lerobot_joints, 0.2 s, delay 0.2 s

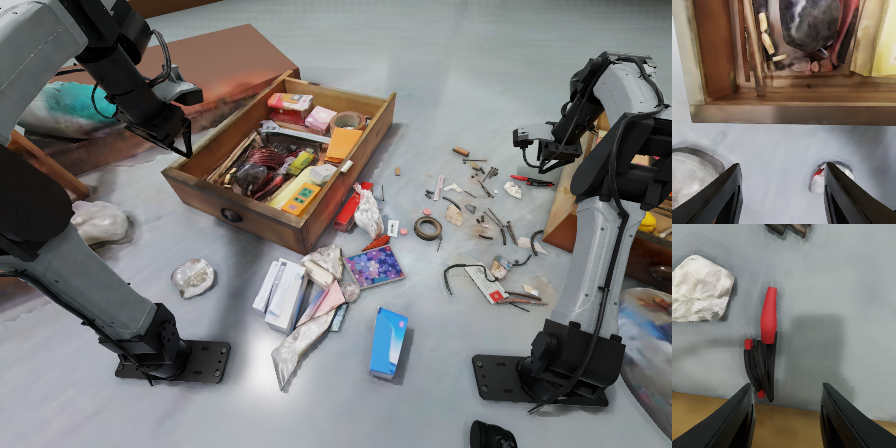R joints -19 151 150 -83 0 -96, 495 -492 61, 11 -4 -99, 97 -21 11, 42. L joints 4 98 106 -86 0 27, 341 348 228, 20 1 -98, -39 -91 -9, 51. Camera -86 -7 557, 60 7 -80, 6 -100 -4
{"right_j1.pos": -18.7, "right_j2.pos": 150.5, "right_j3.pos": 149.6, "right_j4.pos": -82.7, "right_j5.pos": 0.0, "right_j6.pos": -96.3, "right_grip.pos": 43, "left_j1.pos": 3.8, "left_j2.pos": 98.2, "left_j3.pos": 105.9, "left_j4.pos": -86.1, "left_j5.pos": -0.3, "left_j6.pos": 27.3, "left_grip.pos": 52}

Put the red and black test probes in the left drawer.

{"right_j1.pos": -18.7, "right_j2.pos": 151.9, "right_j3.pos": 150.9, "right_j4.pos": -83.5, "right_j5.pos": 0.2, "right_j6.pos": -96.4, "right_grip.pos": 44, "left_j1.pos": 3.8, "left_j2.pos": 98.2, "left_j3.pos": 105.9, "left_j4.pos": -86.1, "left_j5.pos": -0.3, "left_j6.pos": 27.3, "left_grip.pos": 53}
